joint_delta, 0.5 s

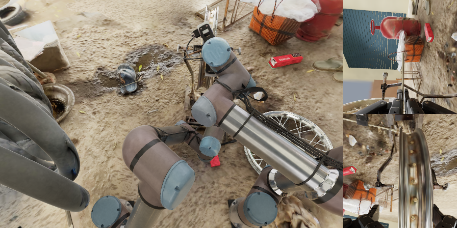R joints -41 -80 -95 -64 47 45, 569 -128 519, 77 -16 -62, 17 98 -4, 88. L joints -135 -118 -112 47 111 -93, 479 -220 338, 92 -38 -5, -6 -2 -100, 5. Camera -106 49 1092, 53 -1 -85, -1 -100 0

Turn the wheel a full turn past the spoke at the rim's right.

R480438600596441393499 L500500500500500500495
